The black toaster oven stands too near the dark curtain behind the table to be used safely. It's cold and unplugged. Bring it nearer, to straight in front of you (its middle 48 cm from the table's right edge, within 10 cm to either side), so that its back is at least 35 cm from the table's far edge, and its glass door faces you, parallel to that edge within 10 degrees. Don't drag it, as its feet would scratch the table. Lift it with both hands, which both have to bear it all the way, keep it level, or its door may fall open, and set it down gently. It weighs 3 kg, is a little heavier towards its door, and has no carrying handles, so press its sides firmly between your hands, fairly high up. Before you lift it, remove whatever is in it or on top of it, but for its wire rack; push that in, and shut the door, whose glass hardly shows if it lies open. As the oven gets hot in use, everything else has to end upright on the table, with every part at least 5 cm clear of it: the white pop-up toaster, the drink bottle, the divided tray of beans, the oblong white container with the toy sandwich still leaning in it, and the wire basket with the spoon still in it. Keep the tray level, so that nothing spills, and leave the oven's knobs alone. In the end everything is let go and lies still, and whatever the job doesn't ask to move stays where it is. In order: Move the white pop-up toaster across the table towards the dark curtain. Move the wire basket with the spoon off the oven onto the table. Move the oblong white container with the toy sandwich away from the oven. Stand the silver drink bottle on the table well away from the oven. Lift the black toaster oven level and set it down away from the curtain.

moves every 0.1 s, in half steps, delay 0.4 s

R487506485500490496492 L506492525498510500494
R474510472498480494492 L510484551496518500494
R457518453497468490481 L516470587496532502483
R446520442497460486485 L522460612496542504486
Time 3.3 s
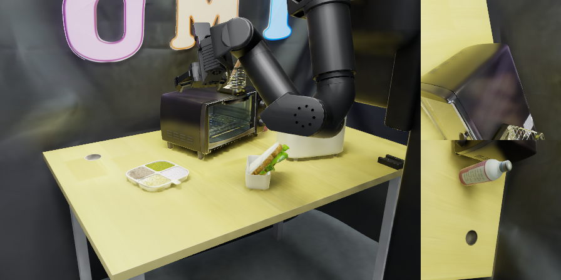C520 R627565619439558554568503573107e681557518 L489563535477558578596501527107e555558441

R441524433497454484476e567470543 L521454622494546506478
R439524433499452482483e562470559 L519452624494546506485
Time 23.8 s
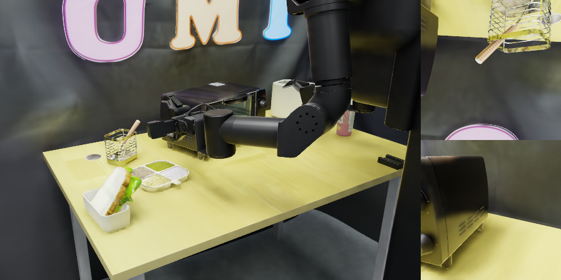C520 R568596621417531545525595481102e659562527 L463591554445519581482402511104e559562459

R472508532e488488553 L480522527e453496511
R491500511e506494525 L491506507
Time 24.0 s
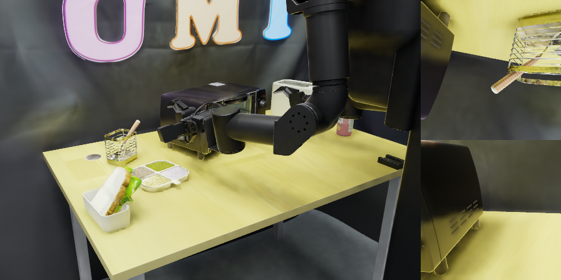C520 R559603627417530547519594472102e654562535 L467599563446528579469406512106e558563463

R500504498
R500504498
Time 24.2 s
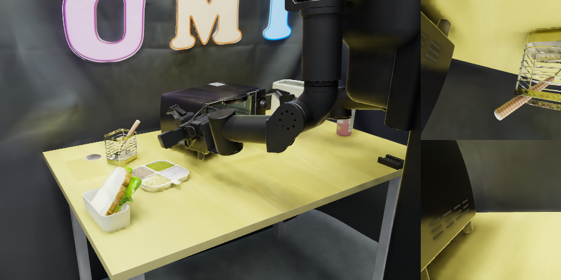C520 R552606633417529547517594471102e648561544 L465605571446529579466407511106e554563469

hold
hold
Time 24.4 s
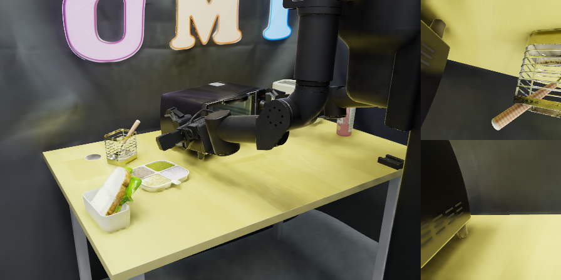C520 R550606636417529548516594471102e646560548 L464607573446529579466407511106e549562470

hold
hold
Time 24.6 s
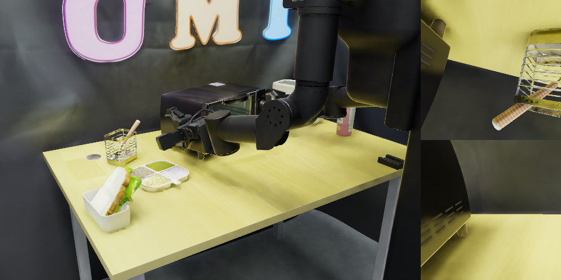C520 R550606636417529548517594471102e647559549 L464607573447529579466407511106e549562470

hold
R492514505502500502500 L495518512502502500500
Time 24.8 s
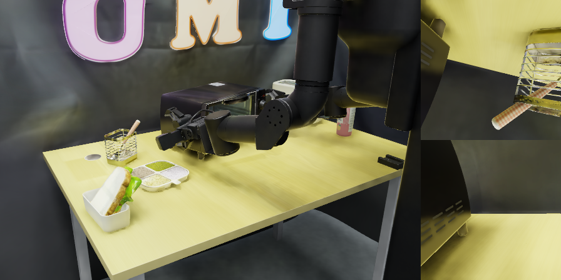C520 R550607636417529547517594471102e646559549 L463607573446529579466407511106e549562470

R483530511504498504500 L490534521504506502500
R477538512 L490544531504508502500
R473536516502498502500 L487544535506508502500e431480535
R471528512502498504500e467468562 L495530536504510500500e438480527
R469522506502496502500e464464557 L502516530500514500500
